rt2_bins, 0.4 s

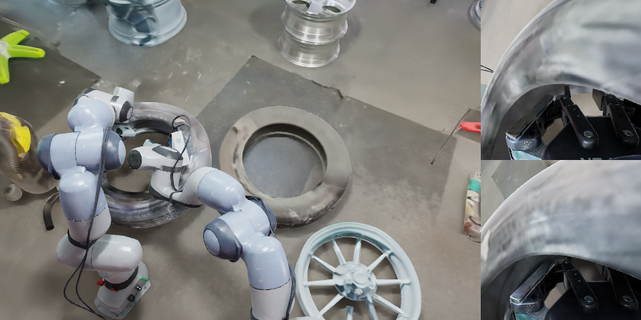R 517 327 144, 65 -7 -76, -63 -60 -49, 40. L 309 595 150, -76 1 -65, 54 57 -62, 39. Camera -90 -215 1337, 48 22 -85, 42 -91 0

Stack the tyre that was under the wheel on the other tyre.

0 134 122 176 126 126 128 140 131 128 175 132 127 130 138
